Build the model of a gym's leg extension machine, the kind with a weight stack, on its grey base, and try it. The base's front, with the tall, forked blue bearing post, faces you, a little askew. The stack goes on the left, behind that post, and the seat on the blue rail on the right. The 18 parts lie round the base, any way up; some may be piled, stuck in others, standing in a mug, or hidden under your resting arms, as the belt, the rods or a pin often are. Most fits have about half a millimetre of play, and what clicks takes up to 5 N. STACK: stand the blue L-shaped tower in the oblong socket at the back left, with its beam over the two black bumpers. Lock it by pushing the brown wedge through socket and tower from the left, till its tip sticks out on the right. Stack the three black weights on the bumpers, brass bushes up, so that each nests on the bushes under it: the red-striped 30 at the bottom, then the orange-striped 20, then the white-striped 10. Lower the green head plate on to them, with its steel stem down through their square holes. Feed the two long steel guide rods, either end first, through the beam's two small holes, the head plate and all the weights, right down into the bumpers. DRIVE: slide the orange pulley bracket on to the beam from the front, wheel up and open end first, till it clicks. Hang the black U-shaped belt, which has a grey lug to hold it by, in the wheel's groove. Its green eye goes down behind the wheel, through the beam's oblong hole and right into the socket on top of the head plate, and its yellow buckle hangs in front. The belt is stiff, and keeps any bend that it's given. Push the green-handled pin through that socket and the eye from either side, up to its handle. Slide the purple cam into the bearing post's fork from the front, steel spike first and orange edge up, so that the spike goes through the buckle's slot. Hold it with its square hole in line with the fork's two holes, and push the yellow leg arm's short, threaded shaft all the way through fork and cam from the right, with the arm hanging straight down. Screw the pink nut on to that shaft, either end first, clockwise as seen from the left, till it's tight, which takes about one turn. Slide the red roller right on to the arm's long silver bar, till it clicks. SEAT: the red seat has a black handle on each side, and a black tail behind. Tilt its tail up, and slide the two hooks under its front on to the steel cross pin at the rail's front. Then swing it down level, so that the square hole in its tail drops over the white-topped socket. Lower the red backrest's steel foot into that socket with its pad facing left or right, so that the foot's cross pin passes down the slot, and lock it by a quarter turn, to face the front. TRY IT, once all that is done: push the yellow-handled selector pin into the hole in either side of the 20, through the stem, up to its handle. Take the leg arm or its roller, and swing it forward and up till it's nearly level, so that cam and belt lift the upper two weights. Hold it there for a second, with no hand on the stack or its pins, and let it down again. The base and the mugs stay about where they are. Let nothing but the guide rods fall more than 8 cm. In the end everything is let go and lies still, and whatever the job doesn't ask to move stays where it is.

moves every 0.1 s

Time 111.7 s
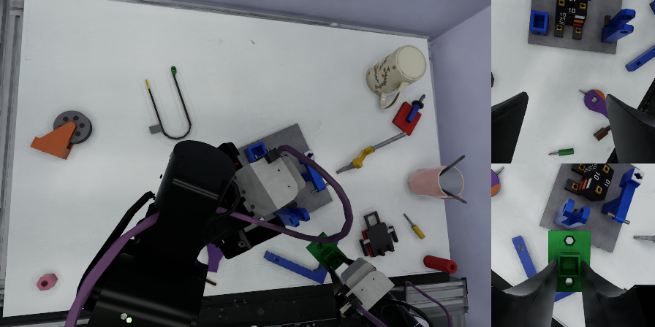C575 R567625222462567564569475568022 L523617250566568530551488415080

L516531493491502514500
L517529498494502513500
L521527501495502513500
L523526506497502511500
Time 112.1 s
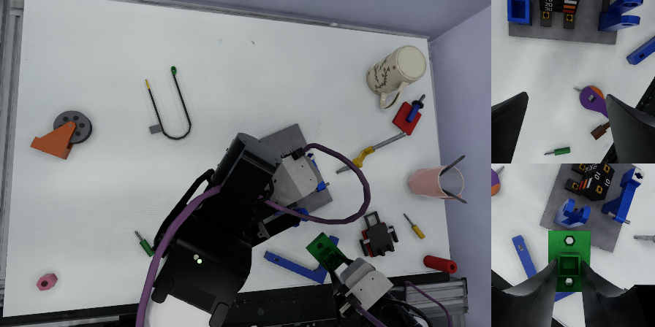C575 R566626222462567563569475568022 L530629249558579520549487414080

L524525512499501510500
L523524515501501509500
L526521519504501506500
L528520522505501504500
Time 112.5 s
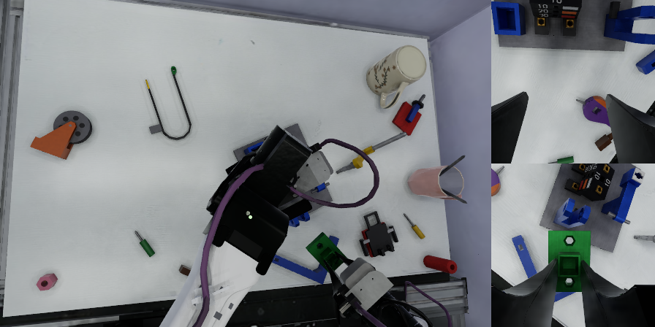C575 R566626222462567563569475568022 L538640253550585515547488413080

L529519523506501503500
L529519523506501503500
L530519522506501502500
L528518519506501502500
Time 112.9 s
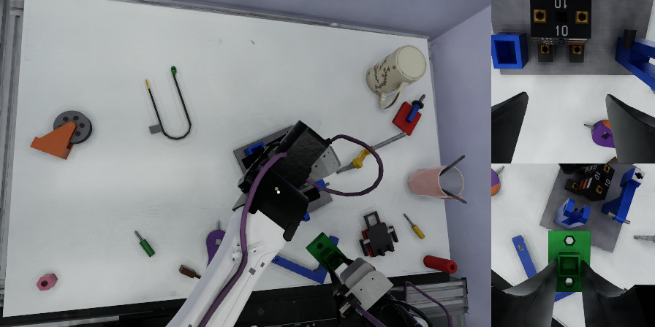C575 R566626222462567563569475568022 L546651258546588515545492411080

L521510515506500501500
L518506513505500500500
L516502511505499500500
L516502511505500500500
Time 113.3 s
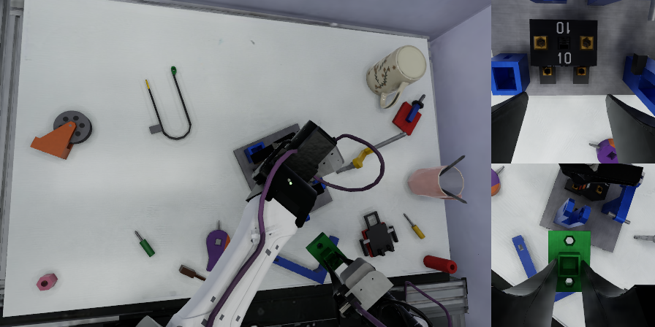C575 R566626222462567563569475568022 L551657261544588517544495411080

L514503509504500500500
L512502506504500500500
L509498506504500499500
L509496506504499499500
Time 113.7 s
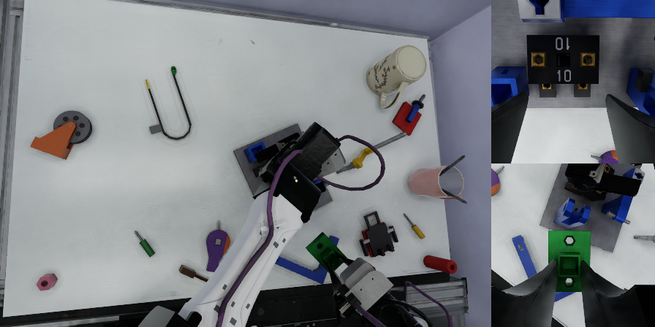C575 R566626222462567563569475568022 L554660263543588518544497410080

L509496506503500499500
L509499505
L509499504
L507497504
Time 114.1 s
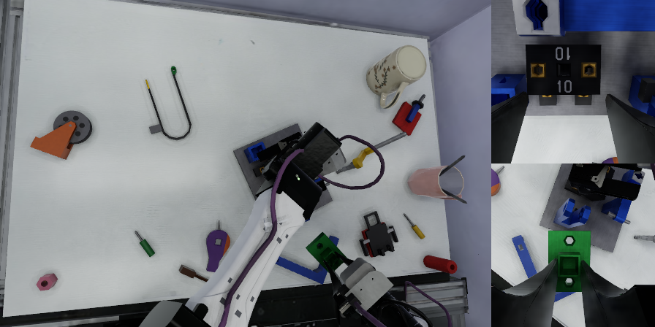C575 R566626222462567563569475568022 L555663263543589518543497410080

L506493503503500499500
L505491504503499499500
L505490503503499499500
L504490503
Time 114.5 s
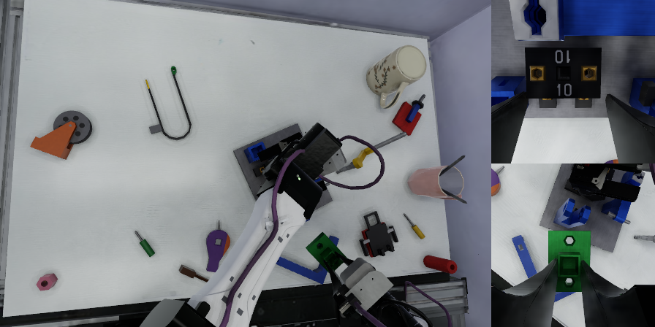C575 R566626222462567563569475568022 L556663263542589518543498410080

L504490503
L504490503
L503491502
L502494500
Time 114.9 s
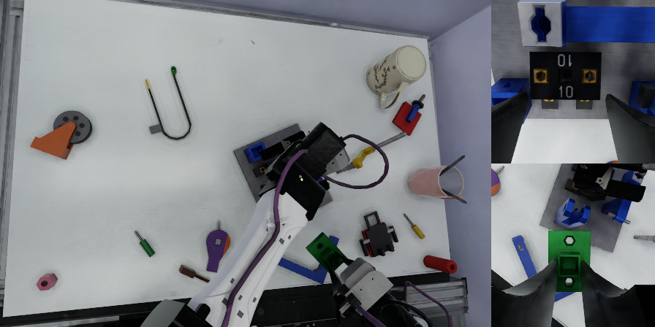C575 R566626222462567563569475568022 L557662264543588520544499410080

L500497499
L499497500
L499497500
L499497500
L499497500
L499497500
L499497500
L499497500
L500497500
L500497499
L503503502
L506509504
L508515505
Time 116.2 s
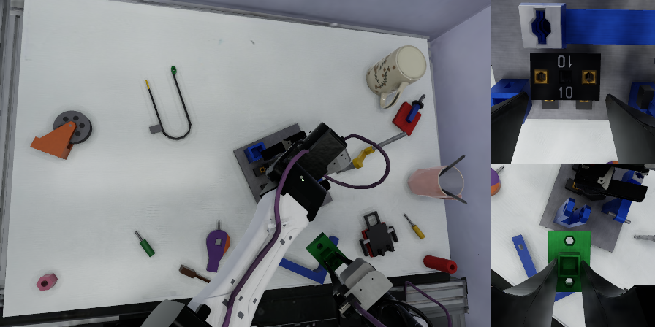C575 R567626222462567563569475568022 L557661265543588521544499410080

L509520506
L509524505500501501500
L509526504
L508525503
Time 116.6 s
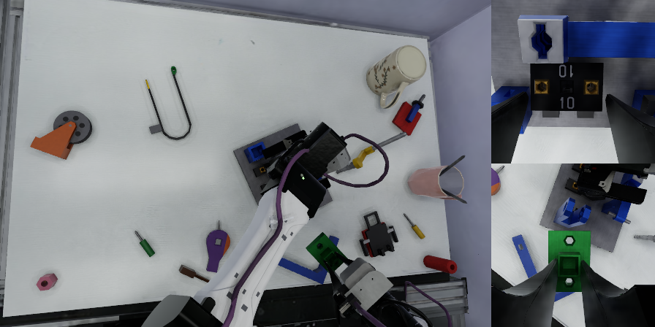C575 R567626222462567563569475568022 L559664266543588521544500410080

L509522504
L508521504
L507521504
L507522503
